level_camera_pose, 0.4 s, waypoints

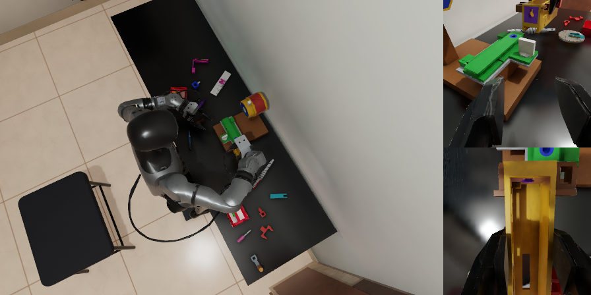R 84 1146 294, -22 92 32, 87 4 48, 35. L -67 1154 439, 82 24 -52, -54 0 -84, 45. Camera 1257, 0 96 28, 100 0 0
R521787324478592532587504548035 L483788360582524448446500416045

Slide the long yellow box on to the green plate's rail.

R524787324483594531589501546000 L483788360582524448447501415046
